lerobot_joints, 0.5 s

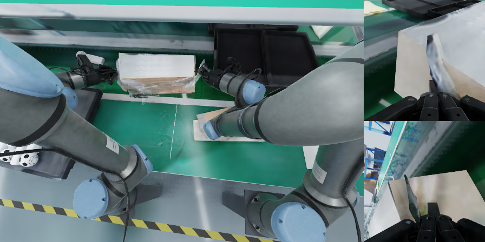R joints -53 -122 -127 44 100 72, 568 13 141, 61 67 -42, -12 -45 -88, 0. L joints -40 -103 -128 -52 27 102, 546 382 139, 62 -66 -44, -71 -70 4, 0. Camera 73 -6 758, 36 10 -93, 11 -99 -6
{"right_j1.pos": -53.2, "right_j2.pos": -122.3, "right_j3.pos": -126.9, "right_j4.pos": 43.9, "right_j5.pos": 99.5, "right_j6.pos": 72.1, "right_grip.pos": 0, "left_j1.pos": -39.9, "left_j2.pos": -102.9, "left_j3.pos": -128.2, "left_j4.pos": -52.3, "left_j5.pos": 26.7, "left_j6.pos": 101.6, "left_grip.pos": 0}

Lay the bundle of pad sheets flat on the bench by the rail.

{"right_j1.pos": -52.3, "right_j2.pos": -122.9, "right_j3.pos": -127.8, "right_j4.pos": 48.1, "right_j5.pos": 98.6, "right_j6.pos": 70.4, "right_grip.pos": 0, "left_j1.pos": -39.0, "left_j2.pos": -102.4, "left_j3.pos": -129.7, "left_j4.pos": -53.2, "left_j5.pos": 24.6, "left_j6.pos": 105.5, "left_grip.pos": 0}
